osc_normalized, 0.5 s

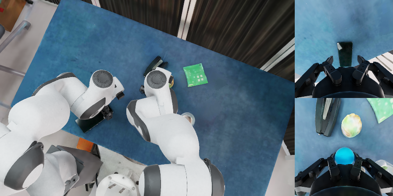R 469 65 31, 0 0 -100, 15 -99 0, 60. L 302 237 77, -21 7 -98, -39 -92 1, 85. Camera 218 -64 1473, 16 11 -98, 53 -85 -1

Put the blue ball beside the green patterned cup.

[0.000, 0.000, 0.000, 0.000, 0.000, 0.000, 0.53, -0.003, -0.004, -0.001, 0.003, -0.001, -0.001, -1.00]
